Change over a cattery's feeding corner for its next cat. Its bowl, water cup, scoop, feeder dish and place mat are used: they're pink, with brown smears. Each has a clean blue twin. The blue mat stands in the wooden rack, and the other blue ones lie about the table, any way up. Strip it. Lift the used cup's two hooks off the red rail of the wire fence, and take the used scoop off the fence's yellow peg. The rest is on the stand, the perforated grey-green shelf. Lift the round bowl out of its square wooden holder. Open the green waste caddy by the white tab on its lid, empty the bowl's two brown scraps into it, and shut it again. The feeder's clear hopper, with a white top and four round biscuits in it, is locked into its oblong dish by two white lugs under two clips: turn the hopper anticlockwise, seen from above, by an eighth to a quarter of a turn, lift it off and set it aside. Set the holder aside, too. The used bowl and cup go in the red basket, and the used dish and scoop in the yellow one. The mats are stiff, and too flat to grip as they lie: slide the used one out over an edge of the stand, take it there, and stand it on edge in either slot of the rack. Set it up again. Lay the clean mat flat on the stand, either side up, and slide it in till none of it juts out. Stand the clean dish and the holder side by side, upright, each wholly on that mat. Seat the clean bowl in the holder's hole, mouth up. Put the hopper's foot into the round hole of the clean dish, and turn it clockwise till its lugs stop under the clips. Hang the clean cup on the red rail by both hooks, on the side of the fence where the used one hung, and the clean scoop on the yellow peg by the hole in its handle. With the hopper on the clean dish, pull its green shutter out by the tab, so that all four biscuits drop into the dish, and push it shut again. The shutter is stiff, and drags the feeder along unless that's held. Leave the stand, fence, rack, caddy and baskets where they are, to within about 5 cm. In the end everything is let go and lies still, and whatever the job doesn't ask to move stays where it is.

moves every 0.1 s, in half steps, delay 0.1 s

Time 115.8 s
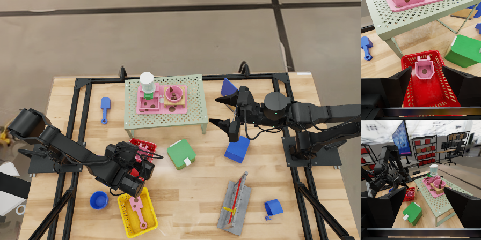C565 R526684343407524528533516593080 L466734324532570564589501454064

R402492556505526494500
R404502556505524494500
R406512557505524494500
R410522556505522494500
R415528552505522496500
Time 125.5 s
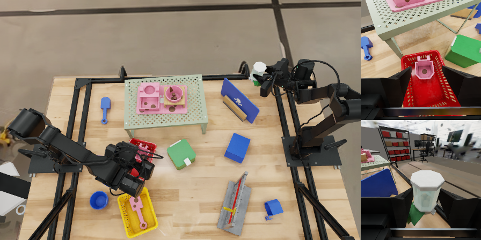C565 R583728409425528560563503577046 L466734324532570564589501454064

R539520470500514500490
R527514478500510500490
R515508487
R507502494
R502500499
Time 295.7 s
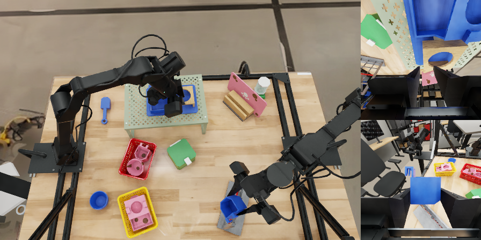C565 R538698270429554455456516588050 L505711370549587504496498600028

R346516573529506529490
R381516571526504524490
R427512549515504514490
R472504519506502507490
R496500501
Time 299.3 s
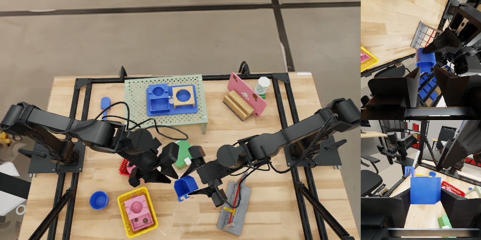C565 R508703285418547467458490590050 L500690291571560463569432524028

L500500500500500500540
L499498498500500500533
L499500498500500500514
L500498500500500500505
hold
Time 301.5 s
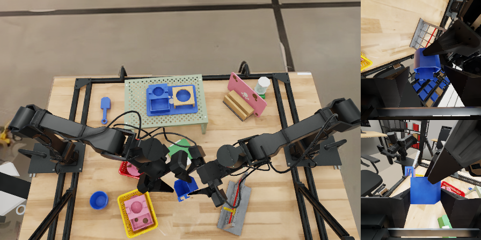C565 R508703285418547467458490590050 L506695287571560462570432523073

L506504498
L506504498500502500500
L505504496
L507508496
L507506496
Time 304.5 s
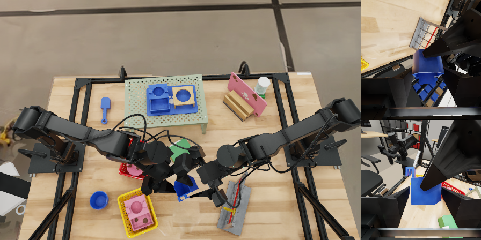C565 R508703285418547467458490590064 L509697286570560462570432523054

R512484505
R524472512
R538454516
R545444518
R541446517
R535458513
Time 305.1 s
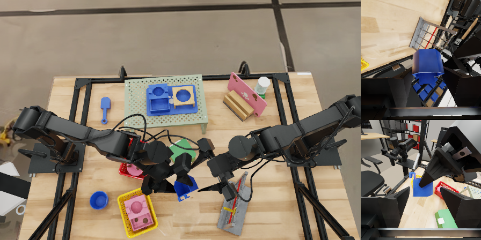C565 R515694288418547467458490590064 L509697286570560462570432523054

R519478507
R506490500
hold
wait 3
R517500489501496498500
R563502465501486496500
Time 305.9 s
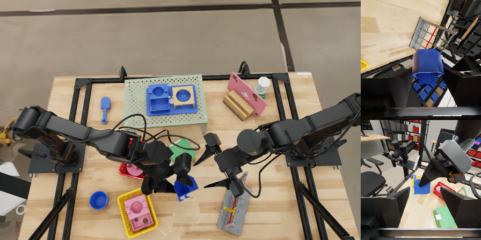C565 R519689289418547467458490590064 L509697286570560462570432523054

R618504442503474495500
R655512438505466494500
R661522450507464494500
R637524470505470494500
R589518484503480495500
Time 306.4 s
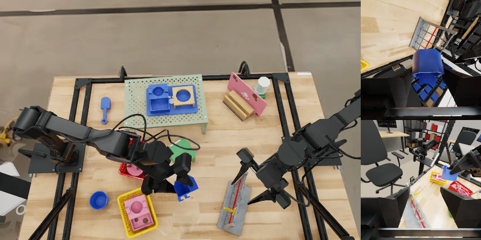C565 R551691277431551449437490577064 L509697286570560462570432523054

R536508496501492498500
R506502500
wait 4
L504502501498498501490
L515508500493492504490
L528514502486484510490
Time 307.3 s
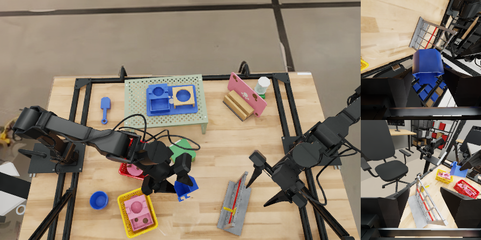C565 R559692276434553446432490573064 L509697286571560462570433524054

L541522505482478516490
L552532507477472519490
L561540507471468521490
L565544510467464522490
L569550513466460525490
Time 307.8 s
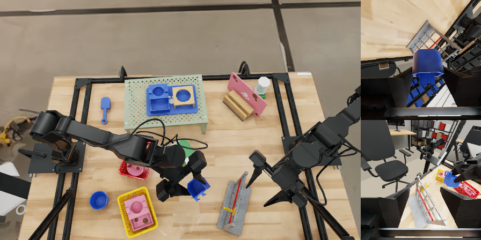C565 R559693276434553446432490573064 L520706288570563467570450551054

L567558516466458525490
L565562516465458523490
L560564518467460522490
L555562517470462519490
L546556516473466516490
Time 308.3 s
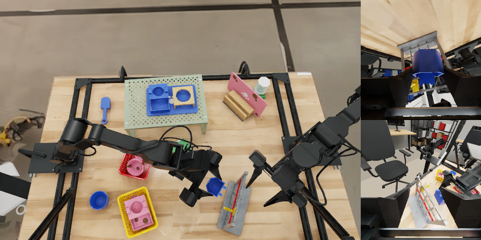C565 R558692276434553446432490573064 L535721292568568473551482584054

L536548515477472515490
L526536511483480511490
L516522506490488507490
L507510502497494503490
hold
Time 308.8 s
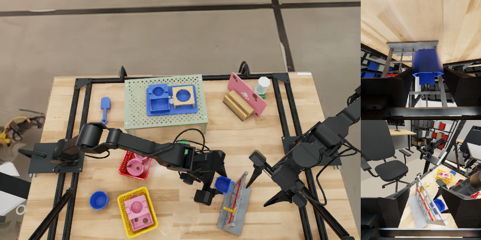C565 R558693276434553446432490573064 L541731294567571477535498594054

hold
hold
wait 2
L504502499
L507502496
L507502496
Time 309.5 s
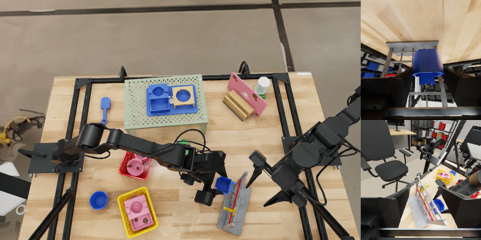C565 R558693276434553446432490573064 L542731294567571477535498594054

L507500496
L508500498
L510502497
L509502495
L509502495
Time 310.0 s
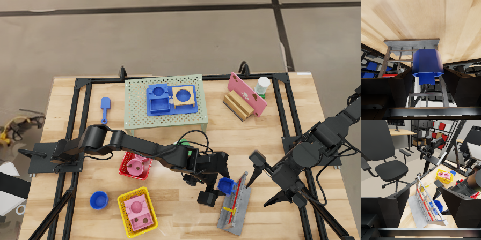C565 R558693276434553446432490573064 L544732294567571477534498594054

L508502498
L509502495
L509502495
L506500498
L504502501
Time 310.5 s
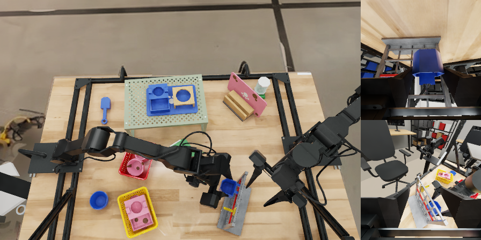C565 R558693276434553446432490573064 L546732293566571477535498594054

L505506496
L505510496
L506508498
L506508498
L504508499
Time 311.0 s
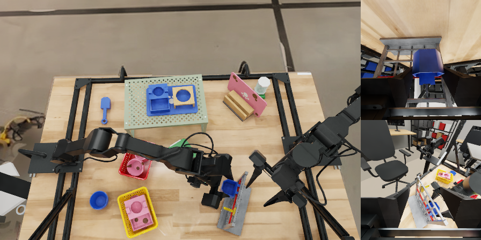C565 R558693276434553446432490573064 L547734292566571477535498594054

L501506498
L501508498
L501510498
L500512500
L500508500
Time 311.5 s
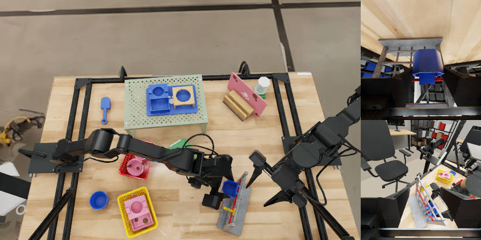C565 R558693276434553446432490573064 L548736292566571477535498594054

L500506500
hold
hold
hold
L500500500499500498516
L500500500499500498516
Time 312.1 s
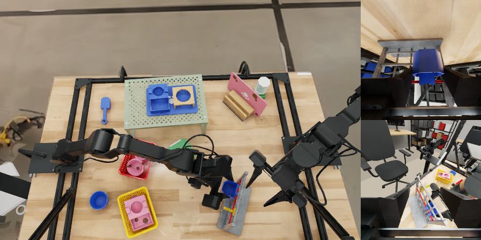C565 R558693276434553446432490573064 L548736292567571477535498594054

L500500500500500500514
hold
hold
hold
hold
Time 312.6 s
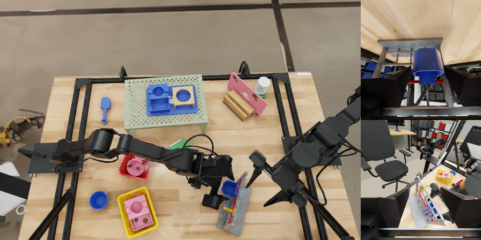C565 R558693276434553446432490573064 L548736292567571477534498594068

L490482501
L479466508
L474456510
L474456510
L485474506
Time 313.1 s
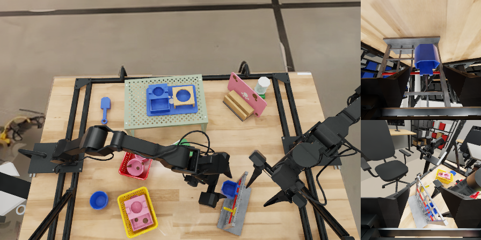C565 R558693276434553446432490573064 L544730293567571477534498594068

L497492503
hold
hold
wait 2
L494500495502502499500
L483502478506508500500
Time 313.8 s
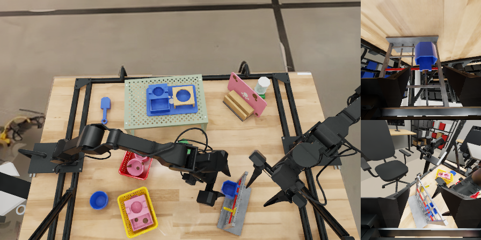C565 R558693276434553446432490573064 L543727294567571477534498594068

L463504461515516502500
L443504440523526501500
L422506427530534502500
L403508420536540502500
L383510416540548503500
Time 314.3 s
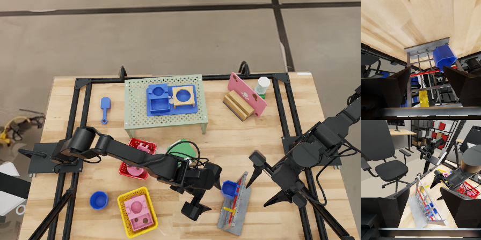C565 R558693276434553446432490573064 L530728281561576476553483583068

L365510417546554501500
L348514424549562498500
L337518436553566497500
L328522453553572497500
L327522472555576496500
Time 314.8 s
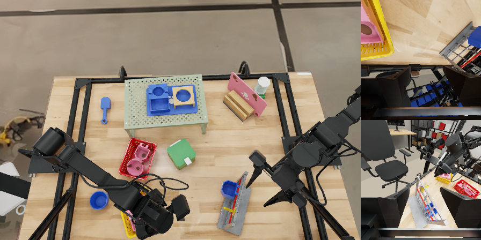C565 R558693276434553446432490573064 L496729262549585480585459533068

L328522490557578494500
L332526510558580491500
L341526526555582490500
L356528543553580490500
L372528553551578489500
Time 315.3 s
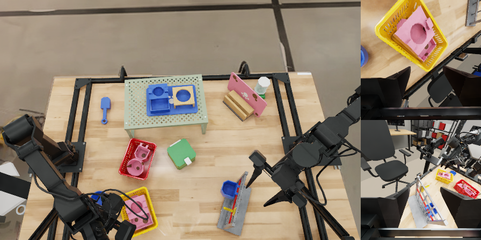C565 R558693276434553446432490573064 L455733260542590490577459451068

L388528560549574488500
L409528565547570488500
L425526564543564489500
L440522559537558491500
L455520553531550491500
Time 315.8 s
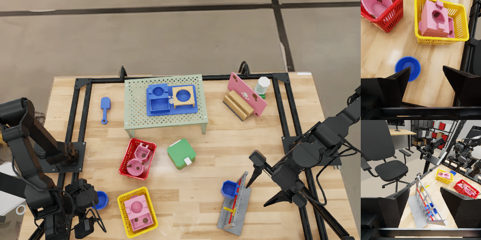C565 R558693276434553446432490573064 L431739273546589498527484405068

L469518543525540493500
L480512531519528494500
L489506518512516497500
L500500500500500500500
L500500500500500500500
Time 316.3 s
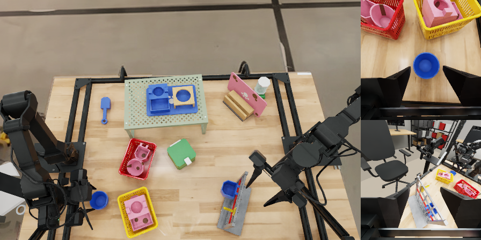C565 R558693276434553446432490573064 L426742282549587504507500400068

L498490480498510499500
L504494486498506499500
L513492481
L511490480
L505500496
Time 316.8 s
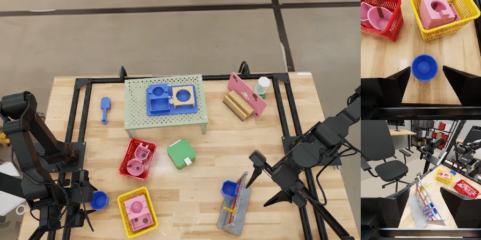C565 R558693276434553446432490573064 L427742280550587501504499400068

hold
hold
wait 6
L501494502495492506500
L501490502491486511500
L501488504486478517500
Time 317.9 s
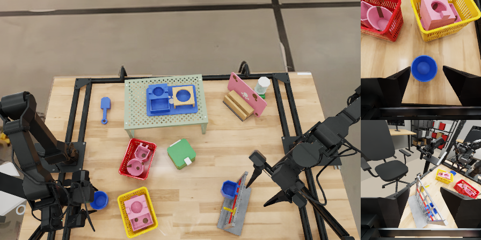C565 R558693276434553446432490573064 L428741280548588501507498400068

L502488506485474521500
L502488506482472522500
L500490506482472522500
L502492506482472522500
L502494506484472523500
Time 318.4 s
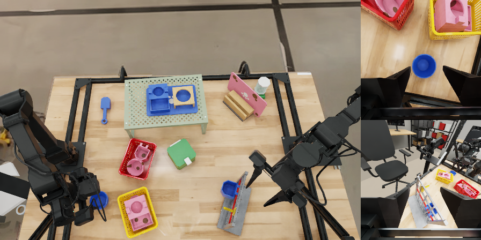C565 R558693276434553446432490573064 L429739282531595497531487406068

L502496506482472522500
L501498504482472522500
L502500506482472522505
L501500504482472522505
L499502504483472522500
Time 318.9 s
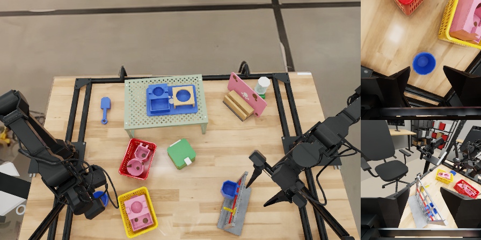C565 R558693276434553446432490573064 L429738283514598488557482420071

L499502504483472522500
L502504506482472524500
L502504506482472524500
L499504504482472522500
L499506504483472522500
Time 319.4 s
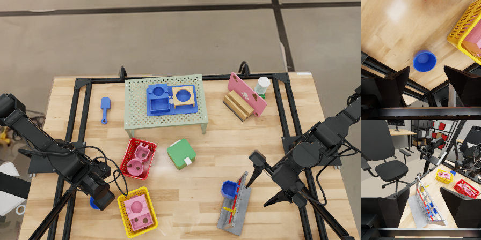C565 R558693276434553446432490573064 L430739285501597476576483437073

L502506506483470522505
L504506505482472522505
L501508504483474522505
L502508506485476519500
L501506502487482514500
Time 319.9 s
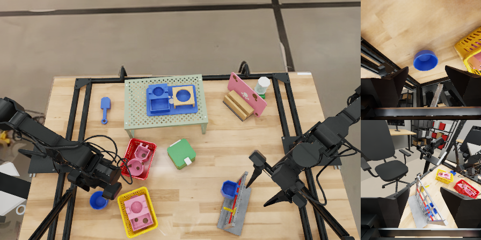C565 R558693276434553446432490573064 L430741287492591459593492463078

L501506504489484514500
L501506502491484513500
L501504502494490508500
hold
hold
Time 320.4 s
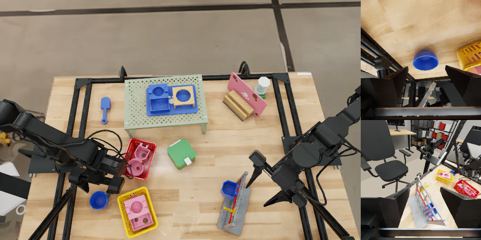C565 R558693276434553446432490573064 L430743288489587451597499476079

hold
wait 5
L499510496
L499518490
L498524486
L498524486
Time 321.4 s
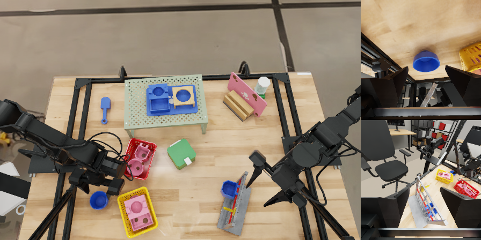C565 R558693276434553446432490573065 L430745287489587451597499475079

L497520488
L497518488
L499520488
L500514494500498500460
L499504498500498500460
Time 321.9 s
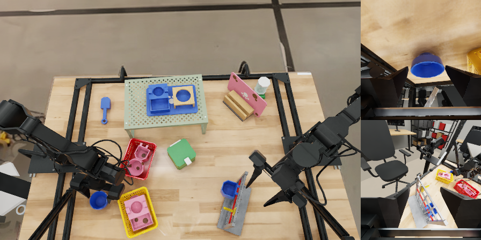C565 R558693276434553446432490573065 L429750284489587451597498475073

L500500500500500500460
L498500501500500500460
L500500500500500500460
L500482500
L500464500
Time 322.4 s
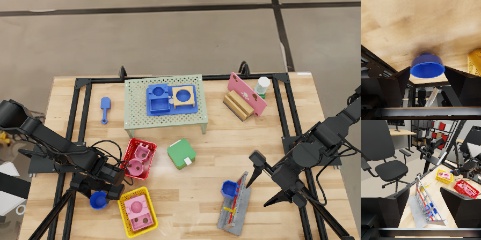C565 R558693276434553446432490573065 L429750284489587451597498476068

L499442502
L497430505
L502410514
L505398524
L507392529
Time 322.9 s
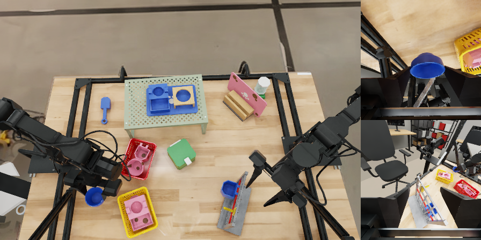C565 R558693276434553446432490573065 L430733285489587451597499476068

L503392530
L503408524
L501426518
L503462510
L501488504
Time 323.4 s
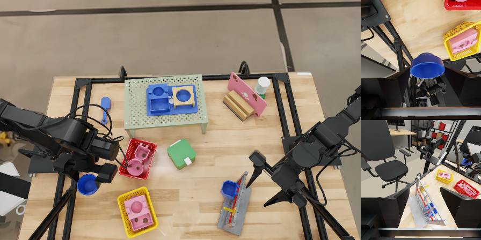C565 R558693276434553446432490573065 L431712291489587451597499475068

hold
hold
hold
L509498502502496499490
L537490506502484499490
L575480515502468499490
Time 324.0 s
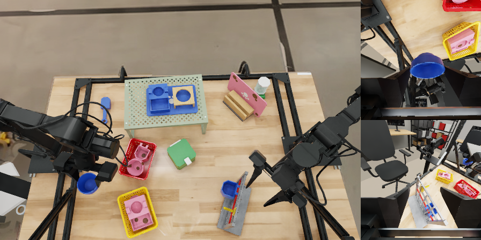C565 R558693276434553446432490573065 L432710292490587451597499477068

L613472529504454499490
L642470550504440501490
L664468575504430501490
L674472603502422499490
L675478634501418498490
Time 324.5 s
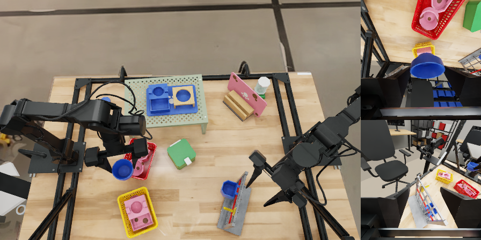C565 R558693276434553446432490573065 L463704305512588455597499525068

L667486661499414498490
L648492682499414498490
L624500695497418497490
L597506694496424495490
L570510682496432495490
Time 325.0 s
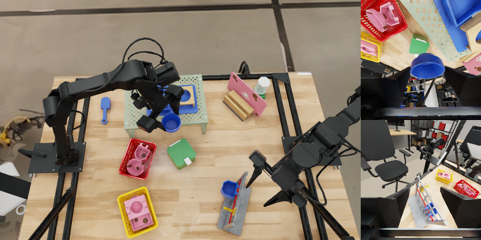C565 R558693276434553446432490573065 L498703348540588475555498583068

L546512657499444496490
L525510620497458497490
L513508571498476499490
L505502530499490498490
L502500506
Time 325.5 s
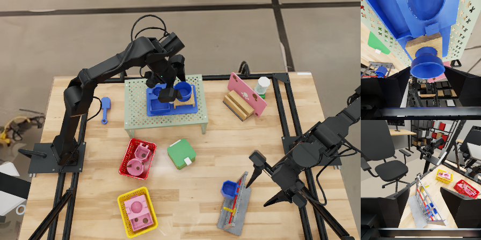C565 R558693276434553446432490573065 L505707378549587491520498598068

hold
hold
hold
L500504500
L502510499500498500490
L502512499500496500490
